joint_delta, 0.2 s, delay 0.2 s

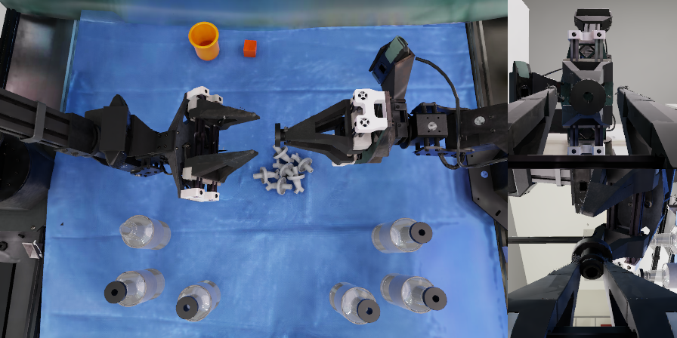R joints -4 -6 52 -4 -44 94, 7 -28 254, 0 100 0, -1 0 -100, 13. L joints 2 17 51 2 -101 -1, 7 28 253, 0 -85 53, -100 0 0, 42. Camera -142 5 680, 24 4 -97, 1 -100 -4

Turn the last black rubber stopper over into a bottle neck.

R500500500500500499487 L497510474498515500501
